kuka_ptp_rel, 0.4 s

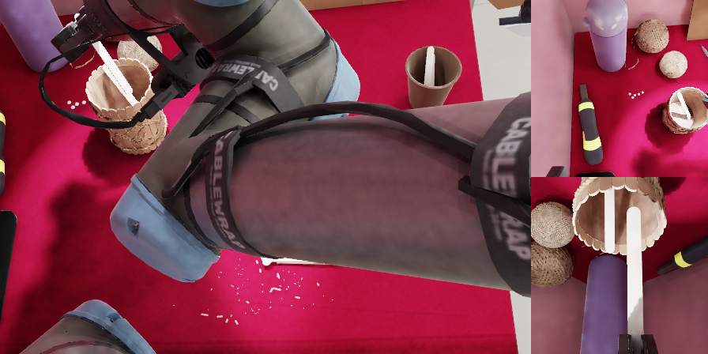R joints -27 -108 -111 -3 84 -175, 466 247 224, 42 60 -69, -82 57 0, 9. L joints -45 -55 -111 -86 72 40, 370 364 409, 45 -1 -89, 3 -100 3, 87. Camera -1 -2 700, 50 9 -86, 5 -100 -8

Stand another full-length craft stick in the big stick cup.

R: PTP_REL {A1 -0.29, A2 -6.18, A3 3.77, A4 2.49, A5 0.24, A6 -0.10}
R: GRIP(0.0)
L: GRIP(87.6)
